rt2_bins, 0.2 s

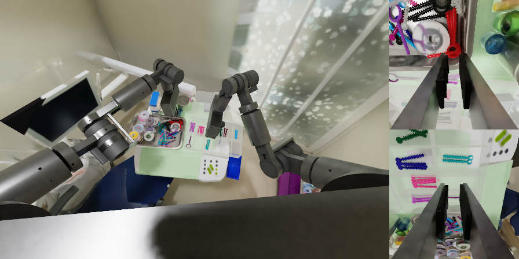R 478 -99 129, 5 17 -98, -96 27 0, 12. L 624 54 95, -2 -11 -99, 98 -20 0, 11. Base. Head -5 58. Camera 64 -6 816, 53 -4 -85, -8 -100 -1

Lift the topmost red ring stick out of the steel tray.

0 128 128 128 128 128 128 224 128 129 126 128 128 128 230 128 128 128 128 128
